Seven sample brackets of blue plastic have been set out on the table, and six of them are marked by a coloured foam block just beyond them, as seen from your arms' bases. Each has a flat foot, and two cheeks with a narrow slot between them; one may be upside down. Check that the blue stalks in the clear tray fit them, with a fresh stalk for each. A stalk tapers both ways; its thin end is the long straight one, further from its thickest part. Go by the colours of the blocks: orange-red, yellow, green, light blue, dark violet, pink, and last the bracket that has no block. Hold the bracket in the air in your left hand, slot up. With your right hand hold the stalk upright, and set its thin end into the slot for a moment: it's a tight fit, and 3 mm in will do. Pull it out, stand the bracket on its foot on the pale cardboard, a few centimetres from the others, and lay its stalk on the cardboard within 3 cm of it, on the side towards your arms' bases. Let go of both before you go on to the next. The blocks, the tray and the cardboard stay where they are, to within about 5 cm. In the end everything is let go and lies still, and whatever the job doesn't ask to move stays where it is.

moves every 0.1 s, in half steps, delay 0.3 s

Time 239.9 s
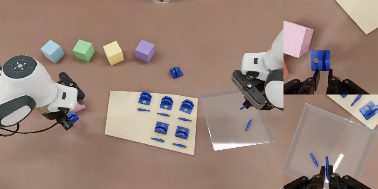C562 R581688345490599492464504593008e628547270 L426698331499600500567501426018e373546275

R401448534437612534492 L586484559508516498490
R391462536427610533492 L590500561508518500490
R383468540421606533492 L591508571512520502490
R382468544413600529492 L589510583516520503490
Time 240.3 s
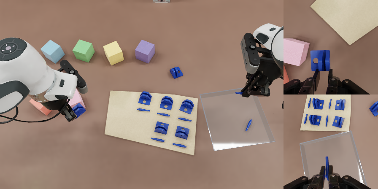C562 R572675346469594483521525595008e628546266 L437688334509600499563493422018e364547275

R380464546407596527492 L587508589520520503490
R380458546401590524492 L587506593522520505490
R378454546397584522492 L585506593524518505490e700532439
R376448547391576518492 L587506587522516507490e676542452
